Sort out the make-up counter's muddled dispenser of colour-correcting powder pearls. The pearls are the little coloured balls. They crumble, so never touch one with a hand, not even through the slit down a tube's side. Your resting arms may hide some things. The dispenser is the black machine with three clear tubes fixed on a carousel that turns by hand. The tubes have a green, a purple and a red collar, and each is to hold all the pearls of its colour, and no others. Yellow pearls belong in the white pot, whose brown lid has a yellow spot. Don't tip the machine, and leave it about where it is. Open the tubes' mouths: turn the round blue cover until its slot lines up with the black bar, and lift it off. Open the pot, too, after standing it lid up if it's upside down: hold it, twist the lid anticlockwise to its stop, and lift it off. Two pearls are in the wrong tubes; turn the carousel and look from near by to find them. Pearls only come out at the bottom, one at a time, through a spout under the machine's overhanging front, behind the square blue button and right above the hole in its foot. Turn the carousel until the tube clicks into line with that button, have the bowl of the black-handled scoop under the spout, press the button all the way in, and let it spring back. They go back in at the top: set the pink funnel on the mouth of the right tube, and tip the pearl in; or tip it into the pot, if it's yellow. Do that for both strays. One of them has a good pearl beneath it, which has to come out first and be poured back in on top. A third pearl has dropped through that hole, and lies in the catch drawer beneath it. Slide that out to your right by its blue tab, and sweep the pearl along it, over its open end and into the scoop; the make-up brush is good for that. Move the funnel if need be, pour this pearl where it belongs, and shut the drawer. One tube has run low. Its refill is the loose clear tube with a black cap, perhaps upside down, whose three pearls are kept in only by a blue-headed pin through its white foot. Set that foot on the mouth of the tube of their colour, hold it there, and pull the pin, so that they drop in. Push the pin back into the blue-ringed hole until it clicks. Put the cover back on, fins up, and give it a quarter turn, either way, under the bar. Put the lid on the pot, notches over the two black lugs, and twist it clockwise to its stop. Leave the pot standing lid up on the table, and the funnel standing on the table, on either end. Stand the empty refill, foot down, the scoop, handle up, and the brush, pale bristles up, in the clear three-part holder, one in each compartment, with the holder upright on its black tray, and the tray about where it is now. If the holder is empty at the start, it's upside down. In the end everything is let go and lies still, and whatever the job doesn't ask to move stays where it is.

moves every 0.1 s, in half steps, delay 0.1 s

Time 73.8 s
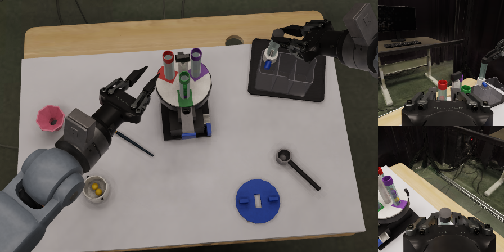C571 R548734384441564549563500577026e631643277 L486726359550534580585500447028e393697226

R502510502
R502510502
R500510502
R502512500
R502508500
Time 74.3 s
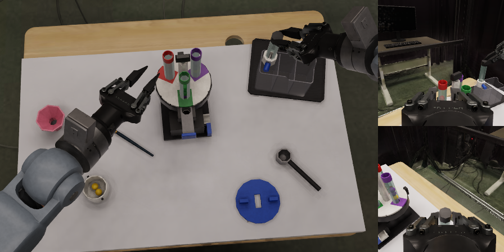C571 R548736384441564549563500577026e630644278 L486726359550534580585500447028e393697226

R502510502
R500510502
R500512502
R502508502
R502510502
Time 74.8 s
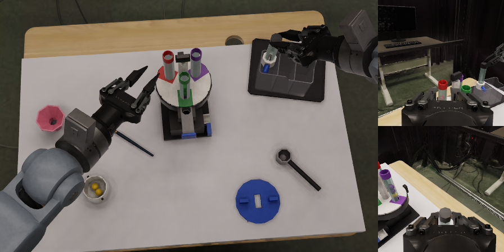C571 R548739384441564549563500577026e630645278 L486726359550534580585500447028e393697226

R502512500
R502512500
R502506502
Re504508496
Re504508496
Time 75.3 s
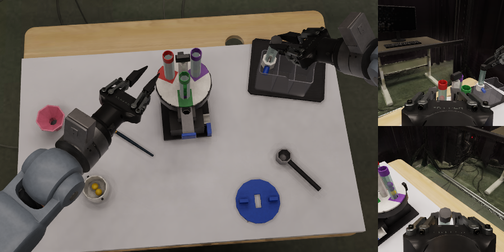C571 R549741384441564549563500577026e629646279 L486726359550534580585500447028e393697226

hold
hold
hold
R502510500
R500520500
R500538500
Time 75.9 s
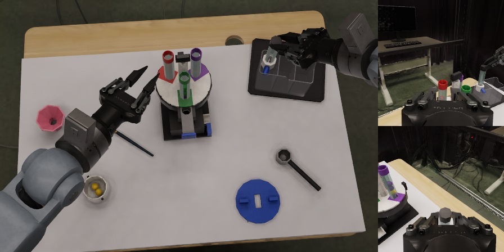C571 R549742384441564549564500577026e630648279 L486726359550534580585500447028e393697226

R498544500
R500540498
R502530500
R500526502
R500524500
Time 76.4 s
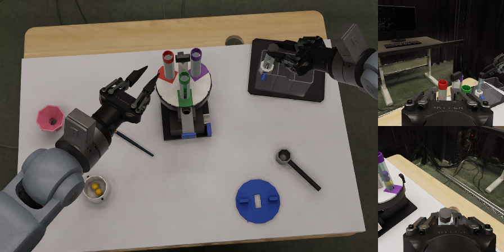C571 R549751385441564549564500577026e628652281 L486726359550534580585500447028e393697226

R500520498e500518500
R500516500e502516498
R500508502
R500508502
R498510500
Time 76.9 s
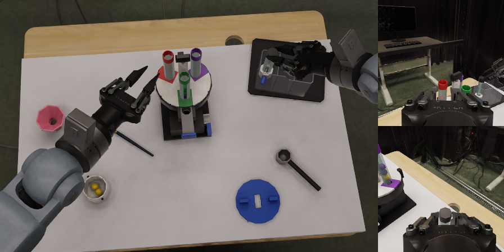C571 R549755384441564549564500577026e627655281 L486726359550534580585500447028e393697226

R496512500
R498508502
hold
hold
hold
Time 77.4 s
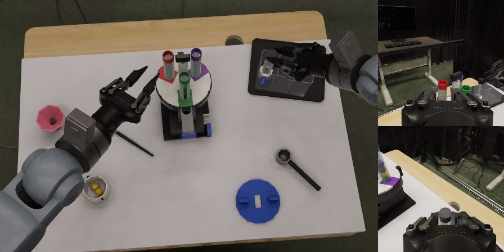C571 R549757385441564549564500577026e627656282 L486726359550534580585500447028e393697226

hold
hold
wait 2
R500500500500500500514 L488506497498502502540
R500500500500500500512 L476512495496502504540
R502494496500500500510 L454524494494504506540
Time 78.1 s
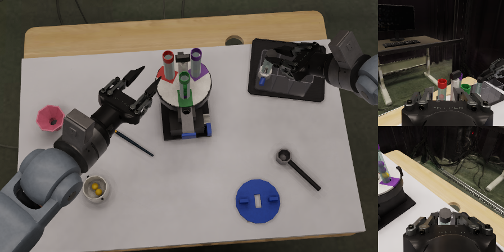C571 R549757385441564549563500577031e627656281 L485727358550535579584500446048e392696225

R506490494 L443532489494508506528
R508490494 L440528495494504506516
R513482489 L442530493494504506507
R517474483 L443532489492506508500
R519470485 L430538492491506510500
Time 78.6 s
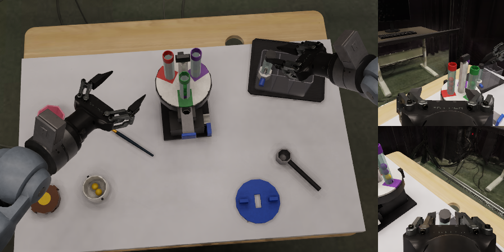C571 R551753383441564549564500577037e629654279 L472733355553542573581501441085e388689221

R515470483 L434534491492506508500e493488484
R515470481 L428538490492506508500e495492484
R517470481 L430538490492506508500
R513480485 L428538490492504508500
R507488488e515502485 L430534490492506508500
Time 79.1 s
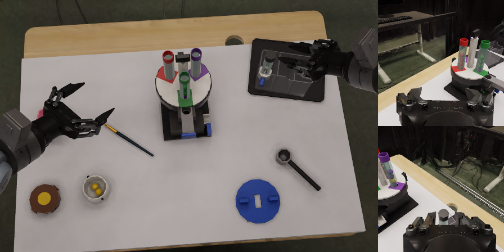C571 R555745380441564549564499577037e635650274 L456742351555551566576502435085e386685217

R505492490e513504487 L430536490492506508500
R502494494 L430534492492506508500
R500498496 L430536490492506508500
L428534492492506508500
L428536490492506508500
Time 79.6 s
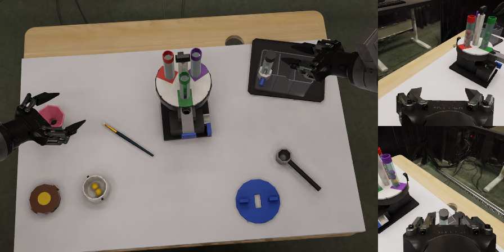C571 R556744379441564549564500577037e636650272 L440751348556560557571501429085e385683218

L430534490492506508500e506510506
L436534491492506508500e506514508
L458520496
L464516498496500504500
L466518494496504504500
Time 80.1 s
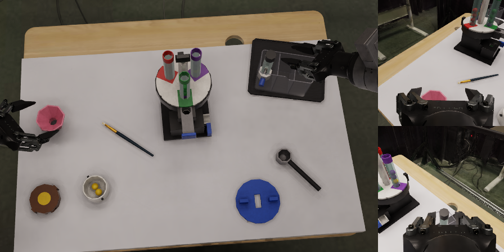C571 R556744378441564549563500577037e637650272 L426758345555566550567501426085e385684220

L464518496496504504500
L470518496
L478512499498502502500
L482512495
L490506499
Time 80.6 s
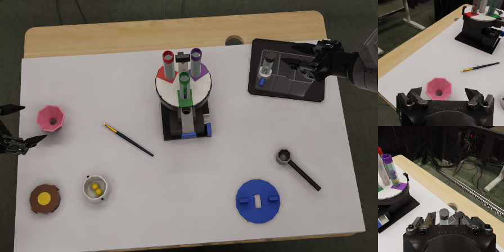C571 R556744378441564549563500577037e637650272 L419762343555569547565500424085e386684222

L492508498
L492508498498502502500
L490510497
L490506499
L488508497498502502500
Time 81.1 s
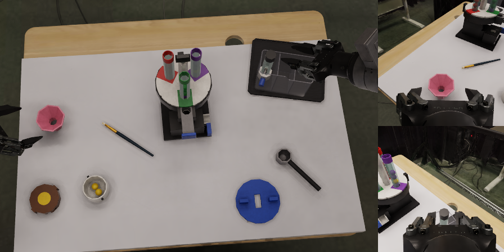C571 R556744378441564549563500577037e637650272 L417763343555570546564500423085e386684222

L494506498
hold
hold
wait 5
L506508504
L509514511
